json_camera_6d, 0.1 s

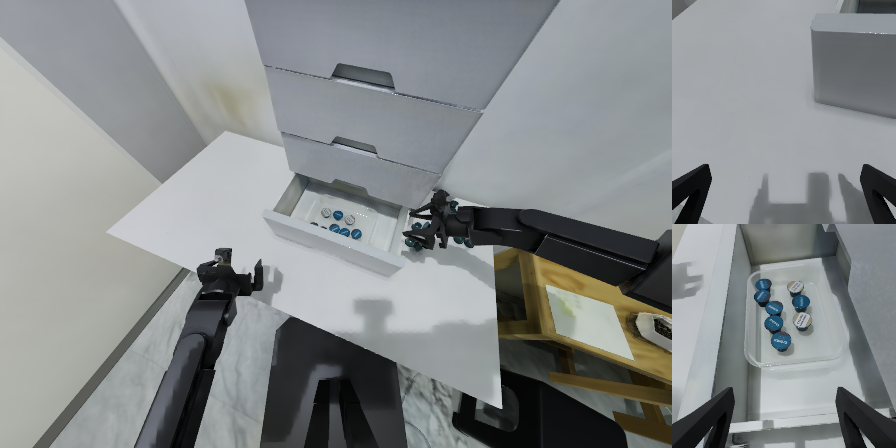R 206 0 519, -75 -3 66, 43 -77 47, 67. L -266 107 525, -11 -44 89, 98 8 16, 99. Base. Camera 655, 3 -51 -86
{"right": {"position": [0.206, 0.000, 0.519], "rotation": [-0.495, -0.637, -0.591, 0.435, -0.770, 0.467], "gripper": 0.067}, "left": {"position": [-0.266, 0.107, 0.525], "rotation": [0.141, -0.892, -0.429, 0.984, 0.079, 0.160], "gripper": 0.099}, "base": [0.000, 0.000, 0.000]}

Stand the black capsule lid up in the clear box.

{"right": {"position": [0.206, 0.003, 0.520], "rotation": [-0.494, -0.641, -0.587, 0.437, -0.767, 0.470], "gripper": 0.068}, "left": {"position": [-0.266, 0.107, 0.526], "rotation": [0.143, -0.892, -0.429, 0.984, 0.080, 0.161], "gripper": 0.099}, "base": [0.000, 0.000, 0.000]}
